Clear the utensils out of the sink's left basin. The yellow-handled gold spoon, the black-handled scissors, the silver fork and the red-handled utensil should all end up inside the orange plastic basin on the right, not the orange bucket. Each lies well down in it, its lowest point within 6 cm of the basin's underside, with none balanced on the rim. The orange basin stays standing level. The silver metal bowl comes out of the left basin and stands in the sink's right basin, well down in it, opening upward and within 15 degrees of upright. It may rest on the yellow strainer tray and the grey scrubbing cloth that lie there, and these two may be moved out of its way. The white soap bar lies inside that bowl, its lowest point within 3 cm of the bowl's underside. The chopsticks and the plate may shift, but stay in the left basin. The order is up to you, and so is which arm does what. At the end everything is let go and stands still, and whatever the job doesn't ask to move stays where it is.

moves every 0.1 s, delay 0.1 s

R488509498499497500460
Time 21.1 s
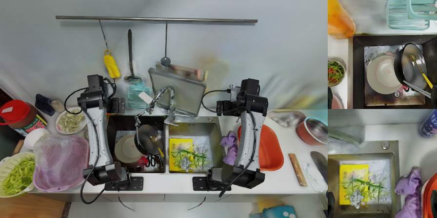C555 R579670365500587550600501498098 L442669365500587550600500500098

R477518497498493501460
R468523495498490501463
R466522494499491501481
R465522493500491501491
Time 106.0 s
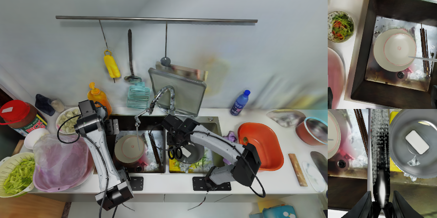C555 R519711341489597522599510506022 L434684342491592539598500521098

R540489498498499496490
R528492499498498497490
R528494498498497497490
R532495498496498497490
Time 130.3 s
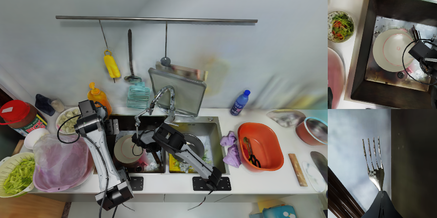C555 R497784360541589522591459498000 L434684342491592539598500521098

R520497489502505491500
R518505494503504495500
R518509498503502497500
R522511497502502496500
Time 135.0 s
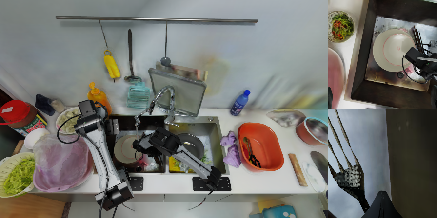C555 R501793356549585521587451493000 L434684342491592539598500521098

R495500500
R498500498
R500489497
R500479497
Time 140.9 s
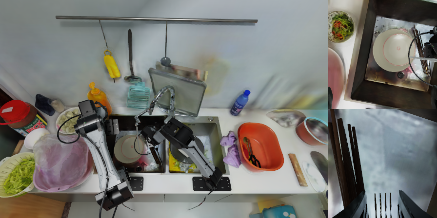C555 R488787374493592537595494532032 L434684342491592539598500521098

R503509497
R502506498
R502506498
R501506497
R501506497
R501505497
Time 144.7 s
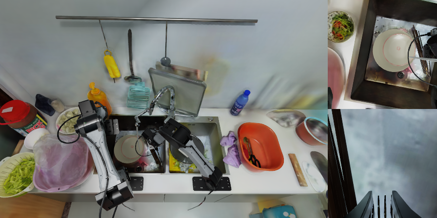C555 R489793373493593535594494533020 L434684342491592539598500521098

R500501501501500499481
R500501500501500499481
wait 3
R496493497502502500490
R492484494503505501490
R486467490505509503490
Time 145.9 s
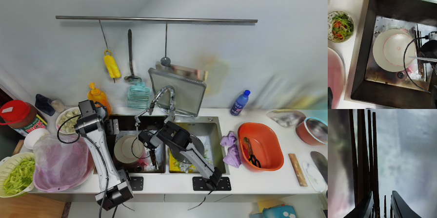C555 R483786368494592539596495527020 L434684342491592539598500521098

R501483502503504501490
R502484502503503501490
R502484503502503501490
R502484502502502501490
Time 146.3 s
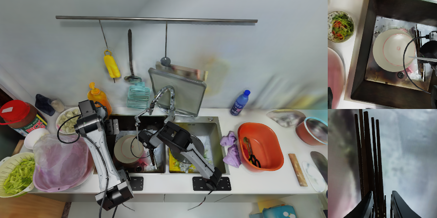C555 R483785369494591540597496524020 L434684342491592539598500521098

R501484502502502501490
R501484502502502501490
R501484502502502501490
R501484502502502501490
R500484502502502501490
R499484502503501501490
R498488503502501501490
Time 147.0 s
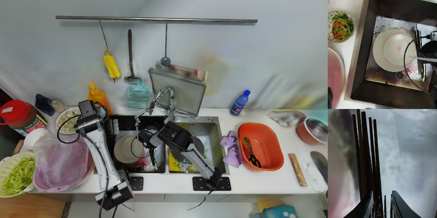C555 R483783369495591541597495523020 L434684342491592539598500521098

R501492502
R501493501
R500493501
R499493501
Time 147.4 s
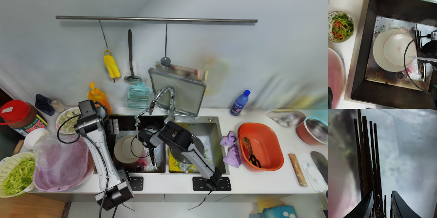C555 R483782369495591541597495522020 L434684342491592539598500521098

R500493501
R500493501
R500493501
R499493501
R499493501
R500494502
R500495501
R500495501
R497473494504504504490
R494450487506508507490
R495431485507511510490
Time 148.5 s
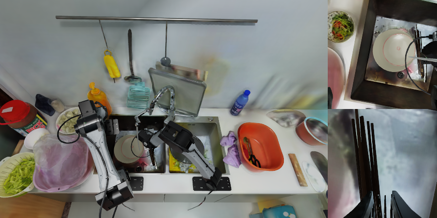C555 R484779368495591542598496520020 L434684342491592539598500521098

R495424486507512513490
R509429490505513512490
R520435492502513510490
R529440494500511507490
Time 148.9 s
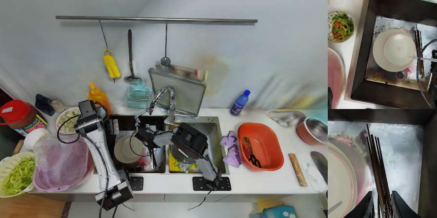C555 R485755363490587548599506510020 L434684342491592539598500521098

R534442498498510507490
R541447501497508506490
R545452502496506505490
R548459500495503503490
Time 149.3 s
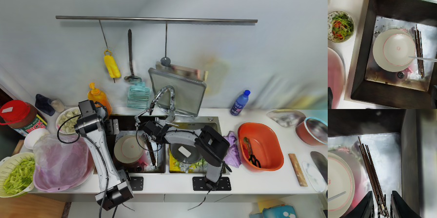C555 R498734362491587548599511499020 L434684342491592539598500521098

R550464499495501501490
R545472499495499500490
R538479498496497499490
R534484498496495499490
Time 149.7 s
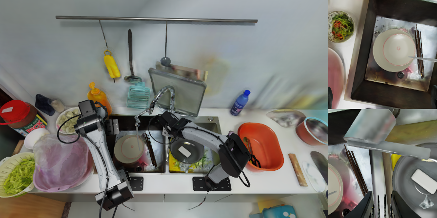C555 R517719364493589546599512491020 L434684342491592539598500521098

R523492497496495499490
R524492498496495499490
R527492497496495499490
R534488499496496499490
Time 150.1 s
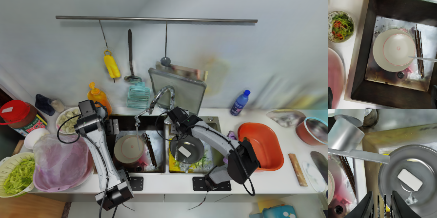C555 R528715364495590543599510490020 L434684342491592539598500521098

R523490499497495500490
R523492499497494499490
R526490500498494499490
R533486501498495499490
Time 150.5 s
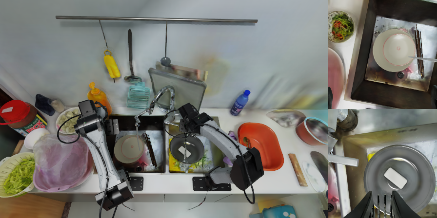C555 R539711363497591541599507490020 L434684342491592539598500521098

R522487501499494500490
R521487503500494501490
R524484504500494501490
R532481505501494500490
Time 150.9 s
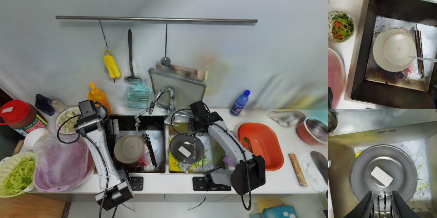C555 R551709363500593538599505488020 L434684342491592539598500521098

R520482506502493501490
R520483506502493501490
R524483505501493501490
R532481505502494500490
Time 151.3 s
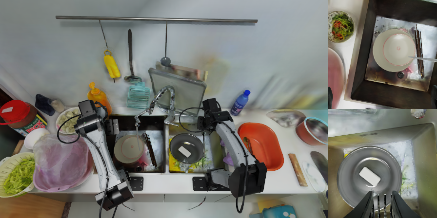C555 R560706363501593537599504488020 L434684342491592539598500521098

R521483506503493501490
R521484506503492501490
R526484505502493501490
R533483506502494500490
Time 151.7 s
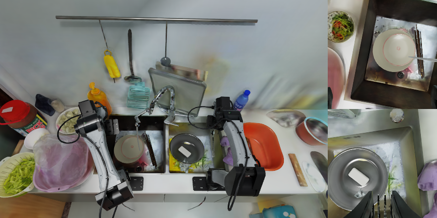C555 R572703363503593537599502488020 L434684342491592539598500521098

R522486507502493500490
R522490507502492501490
R527491506502492501490
R535490506502493501490
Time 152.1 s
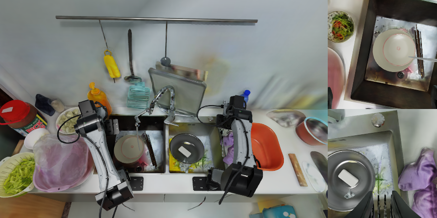C555 R585700362504592538599501487020 L434684342491592539598500521098

R523491507502492501490
R524492507503492501490
R528492507504492501490
R536492506504493501490
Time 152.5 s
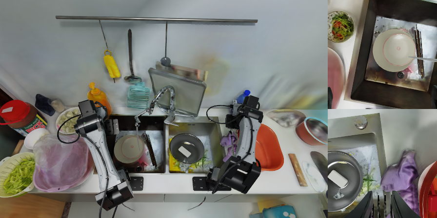C555 R596699361505592538599500487020 L434684342491592539598500521098

R525494507503493501490
R525496507504492501490
R529498507504493501490
R538499506505494501490
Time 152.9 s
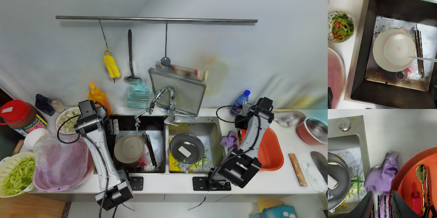C555 R606698361505592539599499488020 L434684342491592539598500521098

R527498508505493501490
R528501508506493500490
R531503508507493500490
R539508506507494501490
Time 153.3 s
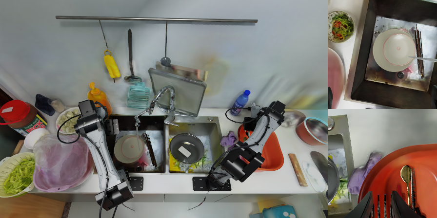C555 R616700359505592540599500489020 L434684342491592539598500521098

R527506507506494501490
R524510507506493501490
R525515507507494500490
R531523504506495501490
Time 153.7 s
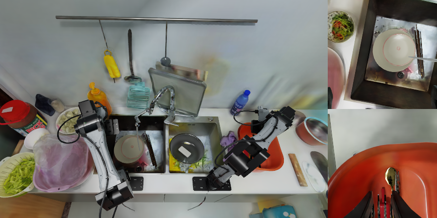C555 R627704358505590543599499490020 L434684342491592539598500521098

R518520504504495503490
R511528503503495505490
R510535503504495504490
R509538501503496505490
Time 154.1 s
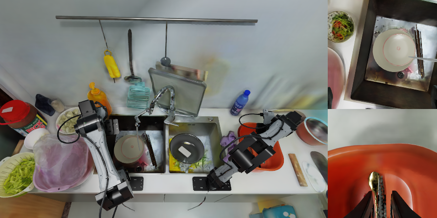C555 R636711358507589546600497491020 L434684342491592539598500521098

R503540500502496506490
R500535503502496505490
R499532503502496504490
R497526503502497505490
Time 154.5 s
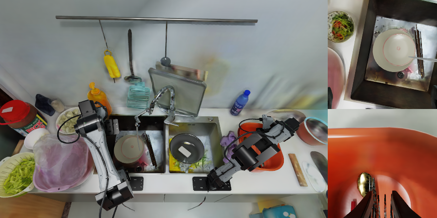C555 R639721357506589546600498492020 L434684342491592539598500521098

R496523502502497505490
R496521503503497504490
R495521503503497504490
R494520503502497505490
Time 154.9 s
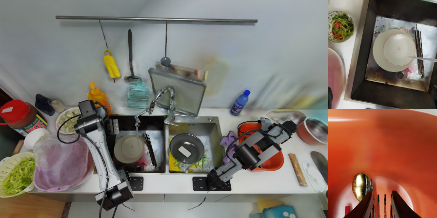C555 R639726357506589546600498492020 L434684342491592539598500521098

R494518503502498505490
R495517504502498504490
R494517504502498504490
R494516503502498505490
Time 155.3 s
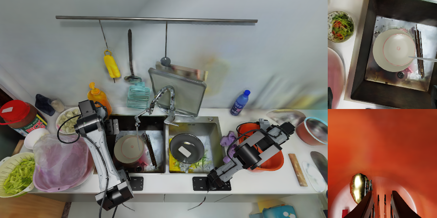C555 R639729357506589546600497492020 L434684342491592539598500521098

R494514503502498505490
R495511504502498505490
R495509504502498504490
R495509504502498504490
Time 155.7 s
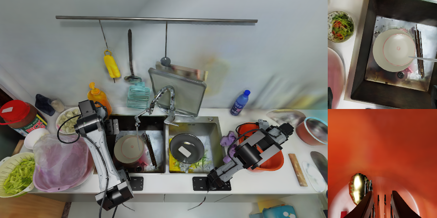C555 R639731357506589546600498492020 L434684342491592539598500521098

R495508504502498504490
R495509504502498504490
R495509504502498504490
R495509504502498504490
R494509503502498505490
R494509503502498505490
R495507503502498504490
R496505503502498503490
R496505502502498503490
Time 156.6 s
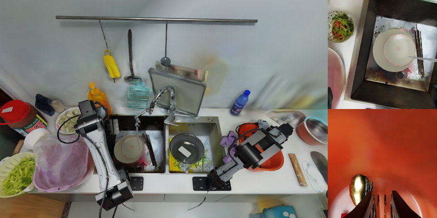C555 R638732357504589546600499493020 L434684342491592539598500521098

R496505502502498503490
R496505502502498503490
R497505502502498503490
R497505502501498503490
R497505502501499503490
R497504502502499502490
R497504502502499502490
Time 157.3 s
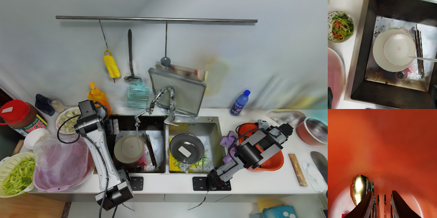C555 R638732358503589546600500493020 L434684342491592539598500521098

R497504502501499502490
R497503502501498502490
R498502502502498502490
R498502502502499502490
R498502502502499502490
R497502502502499502514
R497502502502499502514
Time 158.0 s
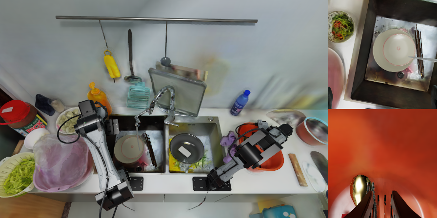C555 R638732357503589546600500493020 L434684342491592539598500521098

R498502502502499502512
R498502502502499502500
R497502502502499502500
R498502502502499502500
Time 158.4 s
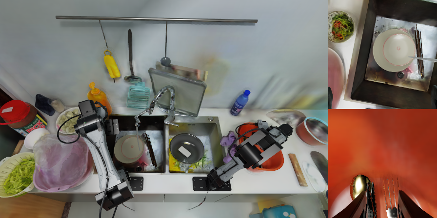C555 R638732357503589546600500493032 L434684342491592539598500521098

R497494502501499502500
R498485502502499502500
R499470503
R505453506504499498500
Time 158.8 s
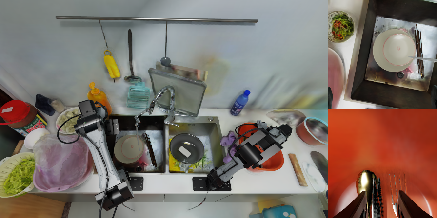C555 R635732356498590543600505493032 L434684342491592539598500521098

R504441499504499496500
R501438491503499495500
R496441479500498496500
R494445472498498495500
